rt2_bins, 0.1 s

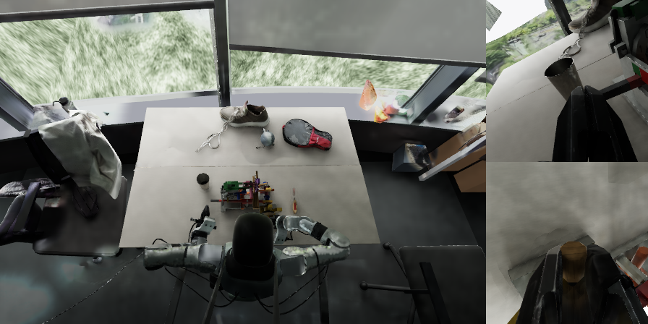R 197 -85 30, 20 51 -84, -9 86 50, 17. L 211 189 119, 100 -4 -9, -8 -89 -45, 0. Camera -92 37 1154, 46 1 -89, 7 -100 2

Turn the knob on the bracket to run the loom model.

0 128 129 128 128 128 128 255 128 128 128 128 128 128 255
